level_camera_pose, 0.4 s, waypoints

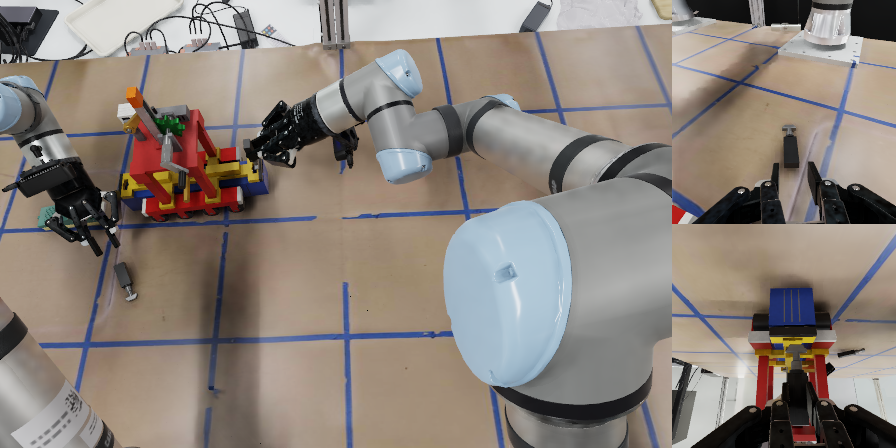R -190 667 455, -86 50 -8, 9 0 -100, 20. L -483 746 302, 37 60 -71, -89 1 -45, 32. Camera 797, -5 91 41, 100 6 0
R452667364414550492509500400020 L379686325537560429411501455032

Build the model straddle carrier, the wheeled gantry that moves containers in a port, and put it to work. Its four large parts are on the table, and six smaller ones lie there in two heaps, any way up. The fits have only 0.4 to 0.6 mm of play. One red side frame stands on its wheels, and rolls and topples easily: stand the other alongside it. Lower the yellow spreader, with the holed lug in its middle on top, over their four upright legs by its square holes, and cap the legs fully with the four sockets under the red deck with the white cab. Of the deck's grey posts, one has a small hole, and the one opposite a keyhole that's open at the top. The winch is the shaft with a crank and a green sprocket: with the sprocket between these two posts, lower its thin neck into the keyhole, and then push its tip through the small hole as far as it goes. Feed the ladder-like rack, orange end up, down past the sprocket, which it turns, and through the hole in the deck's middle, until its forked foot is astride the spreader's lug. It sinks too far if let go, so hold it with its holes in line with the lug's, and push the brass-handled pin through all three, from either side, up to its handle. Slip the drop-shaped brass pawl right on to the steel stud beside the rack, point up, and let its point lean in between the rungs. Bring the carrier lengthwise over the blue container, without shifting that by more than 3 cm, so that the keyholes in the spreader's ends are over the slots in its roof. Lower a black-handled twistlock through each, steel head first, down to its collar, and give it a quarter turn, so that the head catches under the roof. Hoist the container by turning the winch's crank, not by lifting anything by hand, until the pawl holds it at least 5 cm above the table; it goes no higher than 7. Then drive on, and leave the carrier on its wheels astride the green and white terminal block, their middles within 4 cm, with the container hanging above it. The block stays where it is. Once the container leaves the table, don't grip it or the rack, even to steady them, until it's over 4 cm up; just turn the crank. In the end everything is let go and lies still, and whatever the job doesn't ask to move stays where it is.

R451667364413549493509501400000 L379687325537560429411501455033
